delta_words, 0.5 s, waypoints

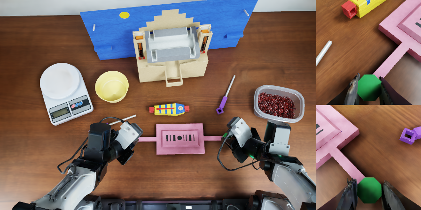R 224 869 203, -50 71 49, 70 1 71, 25. L -94 871 199, 50 72 49, 71 -1 -70, 25. Camera 895, -1 94 35, 100 1 0

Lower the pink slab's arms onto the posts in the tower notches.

R right 1 up 108 away 10 tipaway 1 ccw 2 close 25 L right 2 up 108 tipaway 1 ccw 2 tipright 1 close 25
